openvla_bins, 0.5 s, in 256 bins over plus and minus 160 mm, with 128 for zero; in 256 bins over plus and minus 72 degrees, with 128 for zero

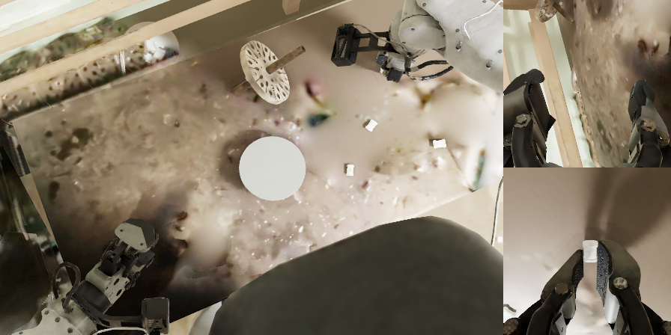R 270 -193 1023, -1 18 98, 21 -96 18, 11. L -171 120 847, 55 -62 55, -9 61 78, 74. Camera 981, 0 -19 -98

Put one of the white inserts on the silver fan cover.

104 138 78 127 127 126 0 128 128 128 128 128 128 157
